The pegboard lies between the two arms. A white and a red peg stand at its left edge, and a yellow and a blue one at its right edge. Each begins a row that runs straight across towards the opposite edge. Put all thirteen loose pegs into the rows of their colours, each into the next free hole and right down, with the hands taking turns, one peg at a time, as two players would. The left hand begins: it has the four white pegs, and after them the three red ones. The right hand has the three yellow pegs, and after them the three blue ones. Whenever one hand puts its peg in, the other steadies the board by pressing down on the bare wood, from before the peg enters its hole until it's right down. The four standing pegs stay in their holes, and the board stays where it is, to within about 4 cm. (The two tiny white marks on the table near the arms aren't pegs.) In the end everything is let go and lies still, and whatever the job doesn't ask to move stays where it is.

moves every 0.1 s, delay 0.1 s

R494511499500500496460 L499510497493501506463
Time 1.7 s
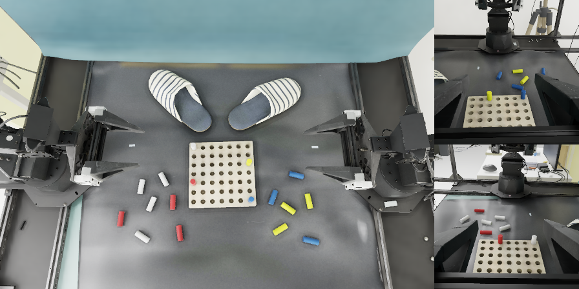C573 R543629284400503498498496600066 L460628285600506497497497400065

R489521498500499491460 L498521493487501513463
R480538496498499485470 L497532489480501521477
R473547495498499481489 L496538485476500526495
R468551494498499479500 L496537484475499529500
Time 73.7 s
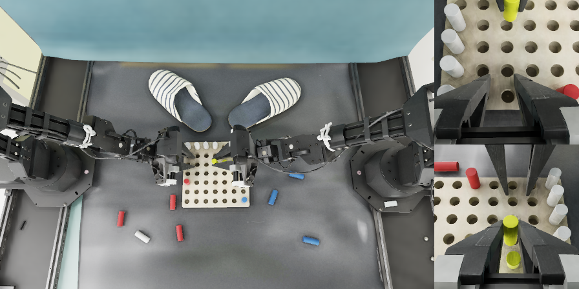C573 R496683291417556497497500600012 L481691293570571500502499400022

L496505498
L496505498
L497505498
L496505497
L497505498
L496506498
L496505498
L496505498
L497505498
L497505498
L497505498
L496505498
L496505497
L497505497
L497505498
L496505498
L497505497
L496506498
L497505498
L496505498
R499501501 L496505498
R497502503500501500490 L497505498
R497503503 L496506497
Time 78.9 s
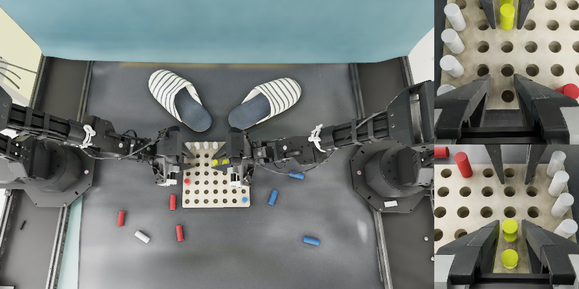C573 R495689292419559498498501600021 L481691293570571500502499400022

R514466488501501505500 L498467495501501493500
R523475479500500502500 L488464477502506501500
R527484473499499499500 L478470458503510511500
R530491472499499498500 L471484445505515522500
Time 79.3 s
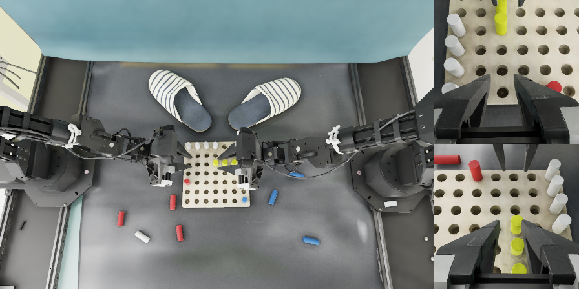C573 R502682288419559500499499600021 L476684287566575499497500400022

R531492473498499497500 L471489442506516527500
R525504478498500495500 L470493443506515531506
R518515484498500493500 L470493444507516532506
R510522491499501493500 L471494446508516533500
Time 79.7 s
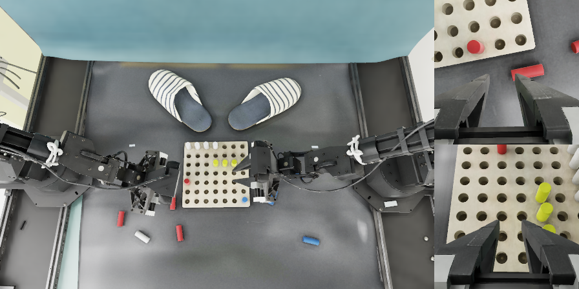C573 R510683281422563499498500600021 L466682270538592495480503402026

R505527495500500493500 L471496447509516535500
R502521497500500495500 L474496450511515534500
R500512497 L474496452512515534500
R501506497500500498500 L477498458512513530500
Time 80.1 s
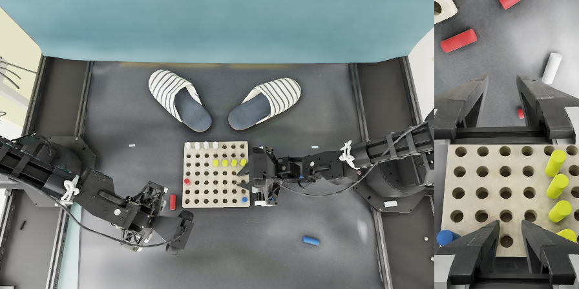C573 R513691280428570499499500600021 L456683253494600504462502408027

R503506496499500497500 L481500464511512526500
R503505496 L488507477508508518500
R503504496 L494513487505505512500
R503504497 L499508493502502506500
